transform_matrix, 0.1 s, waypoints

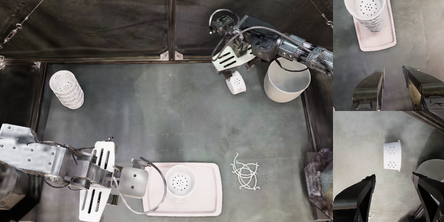R 312 -190 119, 4 -12 -99, 42 -90 12, 56. L -47 117 238, -5 -34 -94, -99 14 1, 28. Camera -172 11 955, 40 1 -92, 0 -100 -1
right matrix: 0.908 0.417 0.039 0.312 0.419 -0.900 -0.119 -0.190 -0.015 0.125 -0.992 0.119; gripper: 0.056
left matrix: -0.129 -0.990 -0.054 -0.047 -0.929 0.140 -0.343 0.117 0.347 0.006 -0.938 0.238; gripper: 0.028

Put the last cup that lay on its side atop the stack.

right matrix: 0.902 0.430 0.036 0.319 0.431 -0.895 -0.116 -0.190 -0.018 0.120 -0.993 0.096; gripper: 0.058
left matrix: -0.133 -0.989 -0.061 -0.047 -0.928 0.146 -0.342 0.117 0.347 0.011 -0.938 0.238
